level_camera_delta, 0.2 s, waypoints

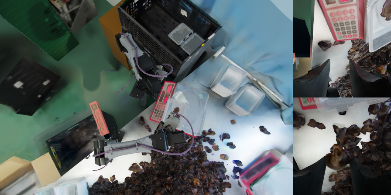R 82 864 -14, 17 95 27, 86 0 -52, 40. L 40 863 210, 34 91 -24, 75 -42 -52, 32. Camera 1058, 0 97 23, 100 0 0

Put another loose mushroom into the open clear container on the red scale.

R520503525499505502498 L500500500500500500499
